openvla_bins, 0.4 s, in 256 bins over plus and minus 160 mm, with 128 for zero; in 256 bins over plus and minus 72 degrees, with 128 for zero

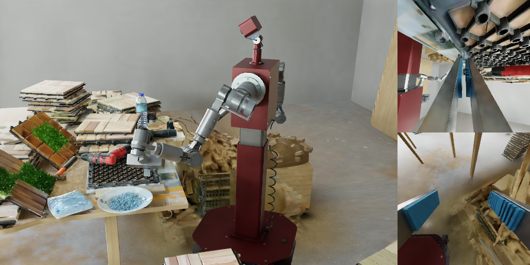R 13 -8 2708, -68 57 47, 35 -31 88, 74. L -209 149 1909, 7 24 97, -100 -4 8, 4. Base. Camera 868, 0 -94 -34

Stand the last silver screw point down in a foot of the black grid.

128 128 128 128 128 128 255 127 138 126 127 127 127 0 128 128 128
